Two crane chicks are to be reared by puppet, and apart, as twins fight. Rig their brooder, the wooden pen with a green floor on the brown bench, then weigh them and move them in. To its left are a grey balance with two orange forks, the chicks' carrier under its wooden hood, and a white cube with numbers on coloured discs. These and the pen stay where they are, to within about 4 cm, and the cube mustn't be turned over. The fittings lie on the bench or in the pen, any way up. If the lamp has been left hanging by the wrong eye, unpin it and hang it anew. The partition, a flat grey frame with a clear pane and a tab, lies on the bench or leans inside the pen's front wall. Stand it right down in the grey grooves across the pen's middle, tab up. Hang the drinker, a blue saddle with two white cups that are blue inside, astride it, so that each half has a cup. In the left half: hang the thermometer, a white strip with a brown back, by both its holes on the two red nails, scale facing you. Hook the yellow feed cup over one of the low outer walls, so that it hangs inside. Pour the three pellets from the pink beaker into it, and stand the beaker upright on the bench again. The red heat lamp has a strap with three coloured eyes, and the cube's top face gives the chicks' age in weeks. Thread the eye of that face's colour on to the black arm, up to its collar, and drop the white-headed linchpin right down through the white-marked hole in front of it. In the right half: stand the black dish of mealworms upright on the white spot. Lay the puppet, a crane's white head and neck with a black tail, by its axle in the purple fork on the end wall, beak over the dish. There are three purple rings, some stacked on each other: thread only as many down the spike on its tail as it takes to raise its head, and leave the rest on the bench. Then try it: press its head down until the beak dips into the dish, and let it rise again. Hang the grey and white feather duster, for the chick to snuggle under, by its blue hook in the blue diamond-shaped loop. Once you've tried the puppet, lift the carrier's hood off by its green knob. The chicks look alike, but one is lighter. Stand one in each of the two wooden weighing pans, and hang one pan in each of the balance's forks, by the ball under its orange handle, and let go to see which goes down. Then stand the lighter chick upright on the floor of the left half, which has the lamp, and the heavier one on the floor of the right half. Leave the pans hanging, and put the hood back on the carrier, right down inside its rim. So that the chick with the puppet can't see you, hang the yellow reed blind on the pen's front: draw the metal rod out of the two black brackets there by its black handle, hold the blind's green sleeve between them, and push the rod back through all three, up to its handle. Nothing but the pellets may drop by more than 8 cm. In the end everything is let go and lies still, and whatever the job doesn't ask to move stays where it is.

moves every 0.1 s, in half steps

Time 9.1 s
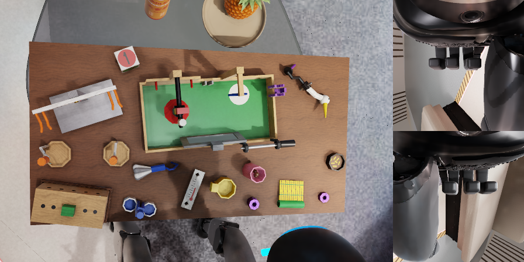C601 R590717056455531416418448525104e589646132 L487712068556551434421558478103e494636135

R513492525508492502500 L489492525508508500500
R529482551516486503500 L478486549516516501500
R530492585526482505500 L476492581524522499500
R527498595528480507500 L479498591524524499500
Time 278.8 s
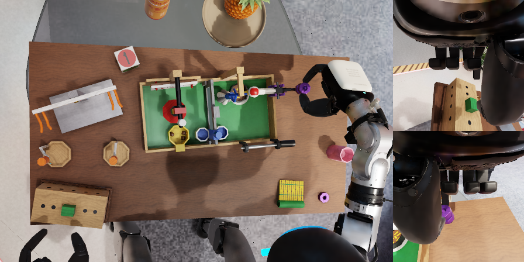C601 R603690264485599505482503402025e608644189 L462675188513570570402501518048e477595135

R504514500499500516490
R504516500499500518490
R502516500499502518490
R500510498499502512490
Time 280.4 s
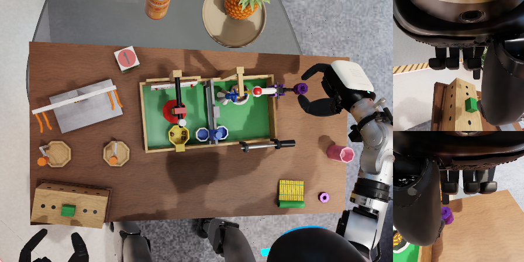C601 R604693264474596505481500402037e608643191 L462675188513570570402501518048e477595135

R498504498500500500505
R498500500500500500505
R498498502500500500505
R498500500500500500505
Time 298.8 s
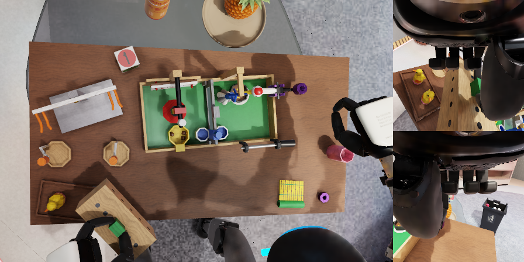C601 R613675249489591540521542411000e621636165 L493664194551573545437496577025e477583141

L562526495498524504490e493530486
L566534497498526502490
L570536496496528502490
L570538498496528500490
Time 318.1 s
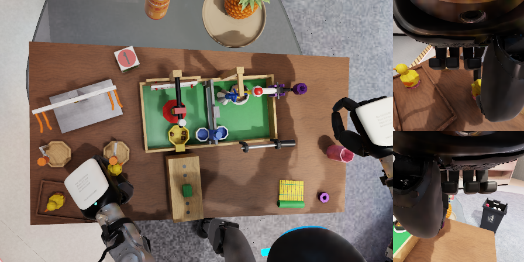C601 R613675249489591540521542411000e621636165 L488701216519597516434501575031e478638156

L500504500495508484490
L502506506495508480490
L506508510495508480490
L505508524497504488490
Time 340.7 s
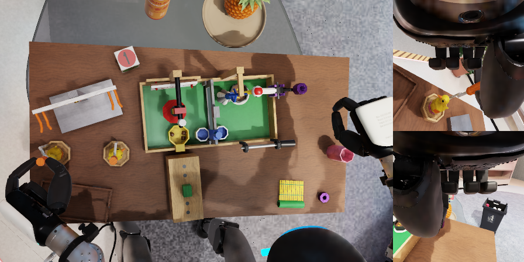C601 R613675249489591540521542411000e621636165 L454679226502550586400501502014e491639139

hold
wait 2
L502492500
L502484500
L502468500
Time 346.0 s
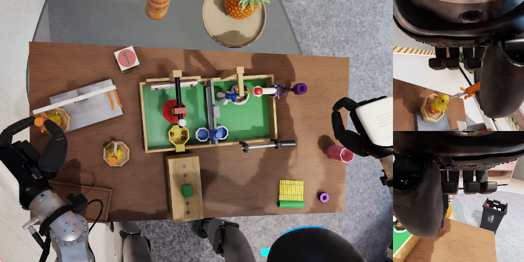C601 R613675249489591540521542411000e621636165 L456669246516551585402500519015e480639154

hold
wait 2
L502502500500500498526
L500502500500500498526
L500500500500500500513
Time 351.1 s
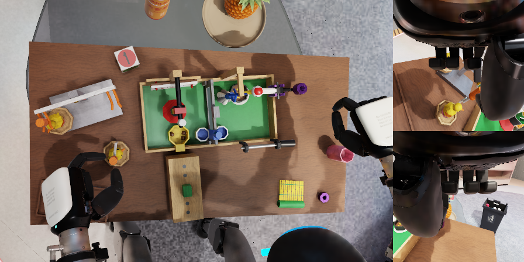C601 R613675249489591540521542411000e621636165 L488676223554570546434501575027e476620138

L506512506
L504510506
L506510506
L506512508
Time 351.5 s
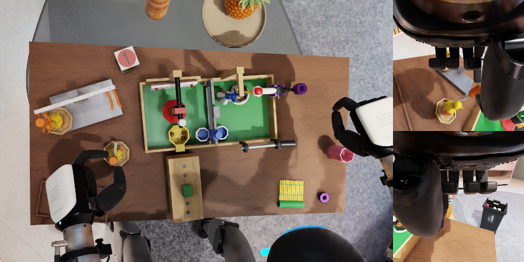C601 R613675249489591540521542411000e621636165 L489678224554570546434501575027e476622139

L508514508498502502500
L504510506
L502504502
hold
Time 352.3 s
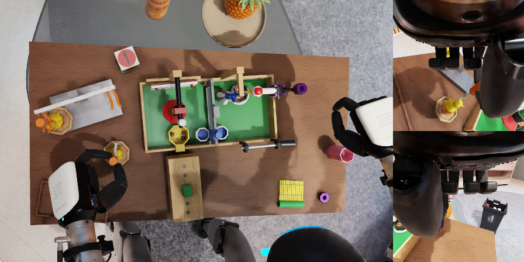C601 R613675249489591540521542411000e621636165 L489679225554571545434502576015e476623140

L500498502500500500491
hold
hold
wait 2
L502486502
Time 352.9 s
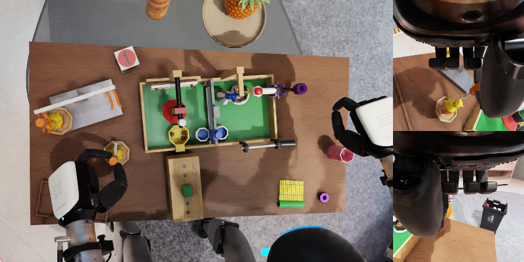C601 R613675249489591540521542411000e621636165 L489679225554571545435502576015e476623140

L502476502
L502452510502502500491
L503436518
L509428552502508500491
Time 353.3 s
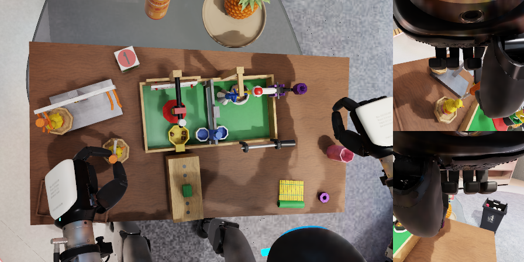C601 R613675249489591540521542411000e621636165 L490671228555571544436501577015e474621142

L516432577500512498491
L510456576498510498491
L501480556496504498491
L494498538494500498491
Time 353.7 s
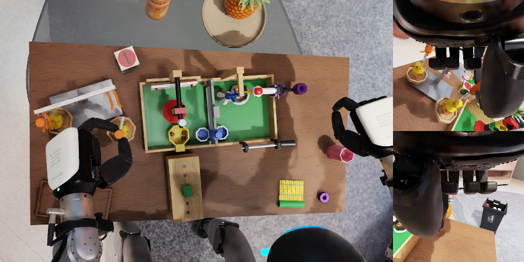C601 R613675249489591540521542411000e621636165 L493663240558571540443500582015e468622155

L496500532496502498491
L497504518
L495502518
L497498520
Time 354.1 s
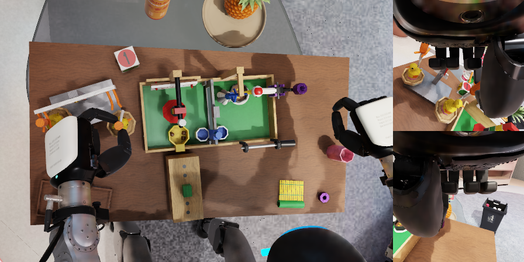C601 R613675249489591540521542411000e621636165 L493663244559571538444502583015e467622160

L497498522e493490522
L495502520498500500491e495490520
L495498522
L495496524
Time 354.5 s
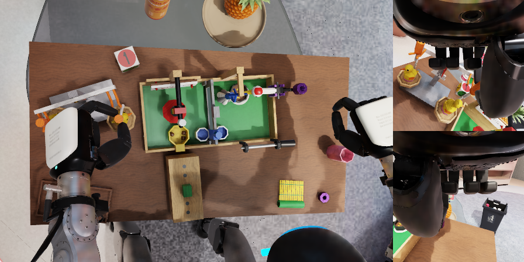C601 R613675249489591540521542411000e621636165 L493663247559572537444503583015e466621164

L495496518
L497496512
L498496508
L498494508
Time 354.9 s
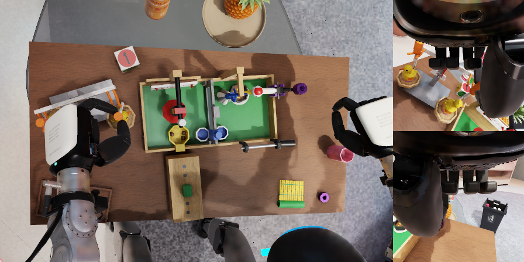C601 R613675249489591540521542411000e621636165 L493664248559572536444504583015e466621165

L498492508
L498494506
L498494504
L498496504
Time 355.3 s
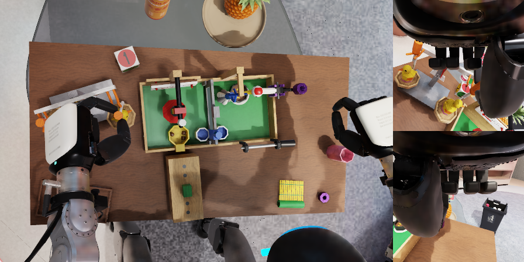C601 R613675249489591540521542411000e621636165 L493664248560571537444504583015e466621165

L498496504
L498496502
hold
hold
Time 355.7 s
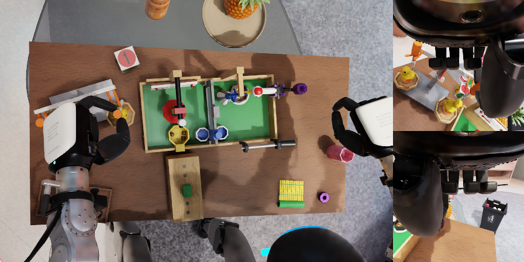C601 R613675249489591540521542411000e621636165 L493663249559571538444503583015e466621166

hold
hold
L498502508
L495502516
L493504520
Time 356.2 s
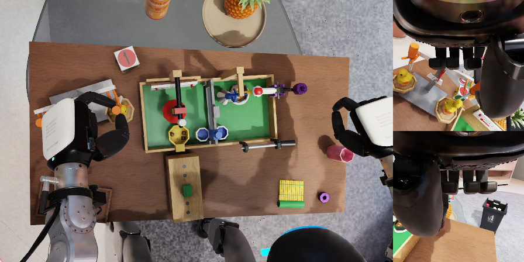C601 R613675249489591540521542411000e621636165 L492662251559571538444502583015e466621167

L493508518
L491506520
L491506520500498500491
L493506512
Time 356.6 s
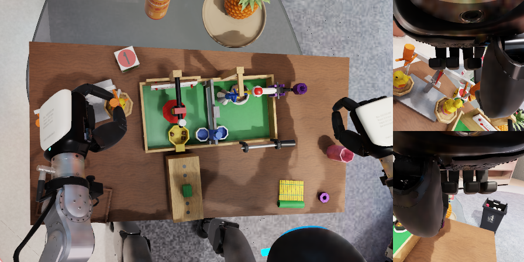C601 R613675249489591540521542411000e621636165 L491663254560570538444503583015e466621170

L495510510
L495514510
L494512508
L496514504
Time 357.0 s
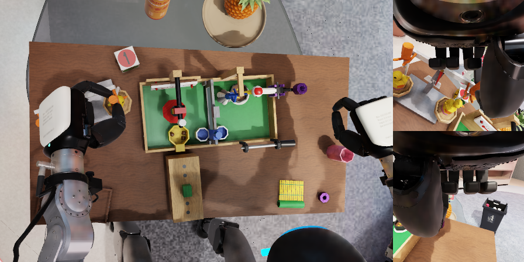C601 R613675249489591540521542411000e621636165 L491664256560571538444503582015e467622171

L498516502
L498516504
L498510504
L500506502
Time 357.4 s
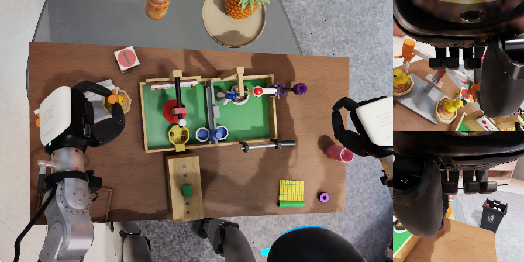C601 R613675249489591540521542411000e621636165 L491666256560571538443503582015e467623171

L502504500
hold
hold
hold
hold
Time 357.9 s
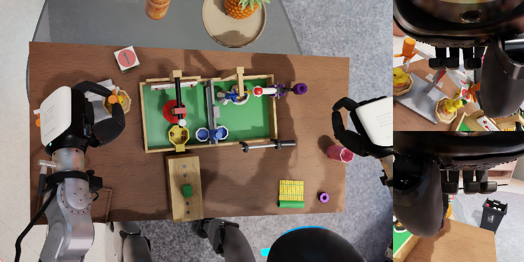C601 R613675249489591540521542411000e621636165 L491667256559571538443503582015e467623171

hold
hold
hold
L500500500500500500526
L500500500500500500526
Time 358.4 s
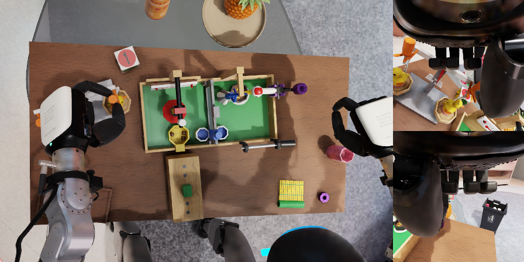C601 R613675249489591540521542411000e621636165 L491667256559571538443503582021e467623171

L500500500500500500513
L498500500498500500505
hold
hold
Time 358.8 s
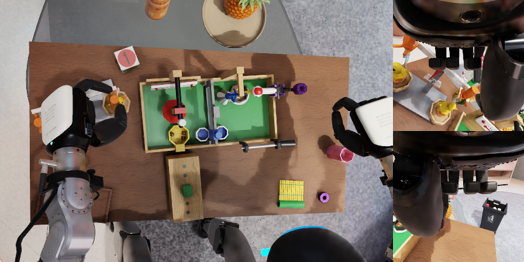C601 R613675249489591540521542411000e621636165 L491666256560571538444503583027e467623172

L496504498
hold
hold
L488486491
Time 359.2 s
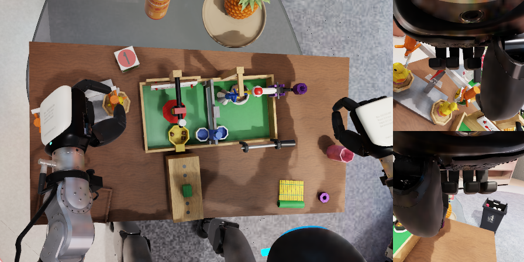C601 R613675249489591540521542411000e621636165 L490667256559571538443503582027e467623171

L477472483
L471456483
L473446487506500498500
L485442481506492500500
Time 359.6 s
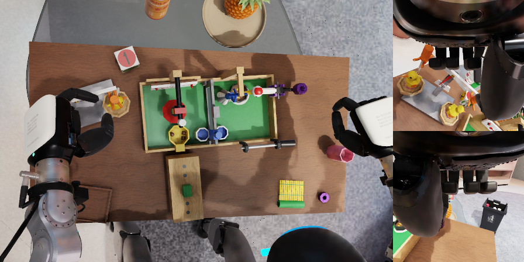C601 R613675249489591540521542411000e621636165 L485662251558572537442505581027e466619167

L495440474504484502500
L494468454500474504500
L485500437498466506500
L481536437496468506506
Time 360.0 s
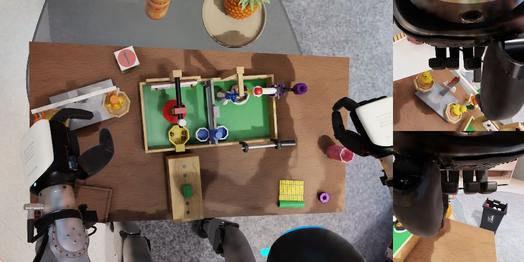C601 R613675249489591540521542411000e621636165 L483658243550573546430503572028e467620160

L481554449496474506506
L482562459494480504505
L484570459494484504506
L482566461496484506506
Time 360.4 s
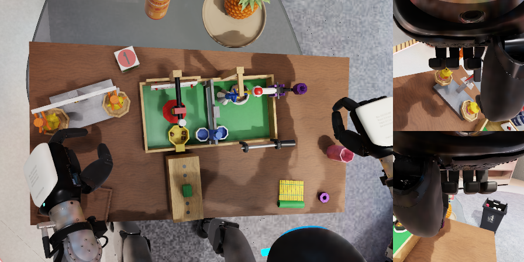C601 R613675249489591540521542411000e621636165 L480669235543576550421504562032e470625154

L488560467498486504505
L493544476498490504500
L495536476498492502500e507498482
L495532474498492502500e507496482
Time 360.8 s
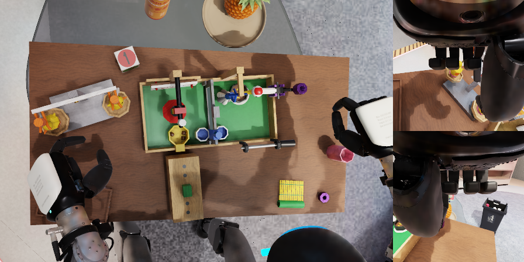C601 R613675249489591540521542411000e621636165 L478676232537576553417502556032e472627150

L497528476498492500500
L503526478498494500500
L501522480
L497520482498496502500
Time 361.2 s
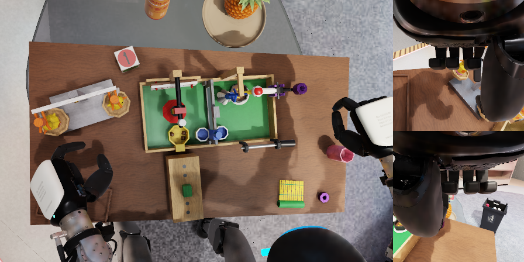C601 R613675249489591540521542411000e621636165 L478679229535577553416502554033e473627148

L497516484500494500500
L499518482500494500500
L499516484
L501512488
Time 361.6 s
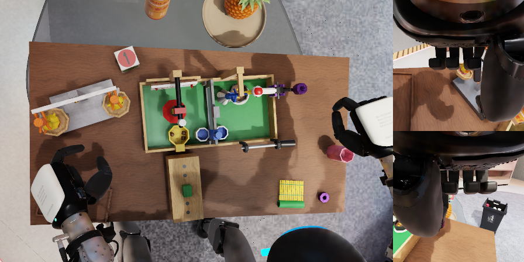C601 R613675249489591540521542411000e621636165 L477681228534577555414501551033e474628146

L501508490
L501506490
L501506490
L502504492
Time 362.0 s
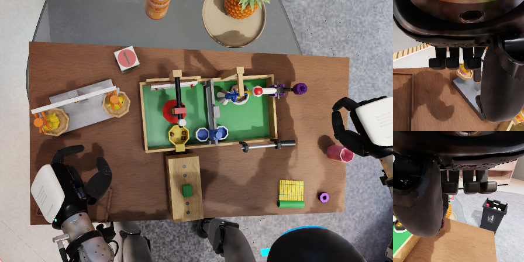C601 R613675249489591540521542411000e621636165 L477681228534577555414501551033e475628146

L502506492
L502504494
L502502496
hold
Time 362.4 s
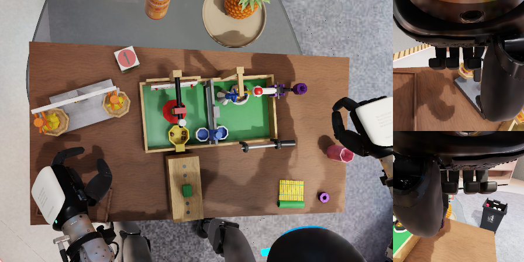C601 R613675249489591540521542411000e621636165 L477682227534577554414502551033e475628146

hold
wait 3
L472496505500494500500
L442492509500490498500
L424490512502488496500
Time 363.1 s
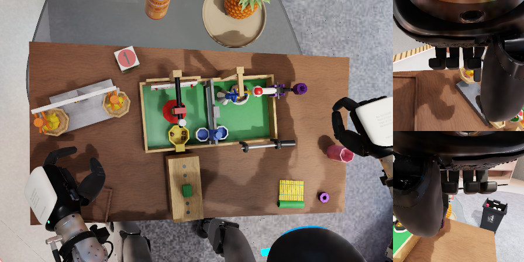C601 R613675249489591540521542411000e621636165 L472682227532577555413502548033e474627146

L419490512504488498509
L417492512506488500509
L422492510506490500506
L437492525508492502500
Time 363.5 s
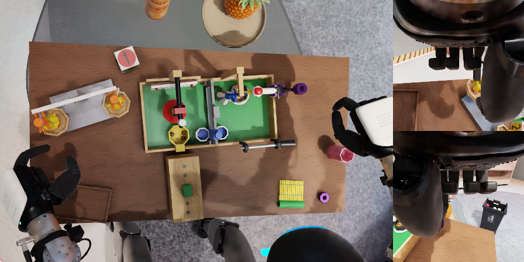C601 R613675249489591540521542411000e621636165 L460682229530575559410502543038e473626146

L450490539508496502500
L460494540506496502500
L468496532506498502500
L479502525
